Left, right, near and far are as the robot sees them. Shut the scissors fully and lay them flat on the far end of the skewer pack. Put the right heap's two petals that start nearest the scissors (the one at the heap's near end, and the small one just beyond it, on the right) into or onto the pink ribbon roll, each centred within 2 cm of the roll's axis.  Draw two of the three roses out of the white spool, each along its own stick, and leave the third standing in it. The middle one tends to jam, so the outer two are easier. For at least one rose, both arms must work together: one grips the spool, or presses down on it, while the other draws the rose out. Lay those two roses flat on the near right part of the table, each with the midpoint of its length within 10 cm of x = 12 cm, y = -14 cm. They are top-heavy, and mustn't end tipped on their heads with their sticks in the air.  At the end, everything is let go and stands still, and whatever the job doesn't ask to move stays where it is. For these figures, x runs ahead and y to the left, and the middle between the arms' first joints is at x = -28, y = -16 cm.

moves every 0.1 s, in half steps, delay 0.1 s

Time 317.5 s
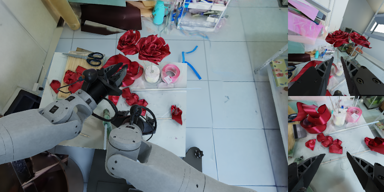C571 R497673290510583555597503477071e559617217 L486641327559521578579466449027e406572238

R498508508501496494500
R499506506501496494500
R500502504
hold
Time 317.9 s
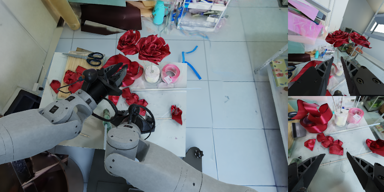C571 R496675292512582556598500479071e558617218 L486641327559521578579466449027e406572238

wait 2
R502514508
R505528512
R508532511
R505528512
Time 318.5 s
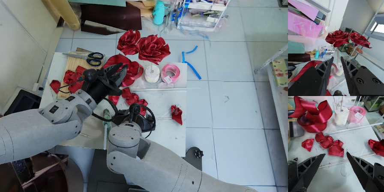C571 R497678293511582556598500480071e558617218 L486641327559521578579466449027e406572238

R504524514
R504520514
R502510508500502500476
R501502503500502500476
